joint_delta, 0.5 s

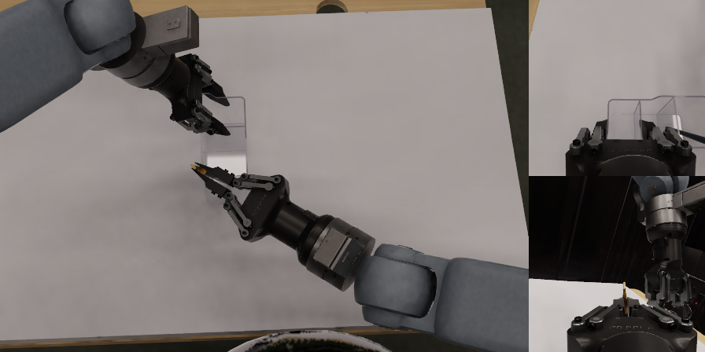R joints -21 49 -60 95 27 17 19, 466 82 121, 60 79 -12, 78 -55 29, 5. L joints -29 -64 93 -64 -57 11 46, 566 49 67, 0 -46 -89, -100 1 0, 44. Camera 31 18 1161, 38 -2 -93, -5 -100 0

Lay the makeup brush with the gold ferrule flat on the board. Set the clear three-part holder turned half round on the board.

R506465544581518437480495 L500500498502499498502456
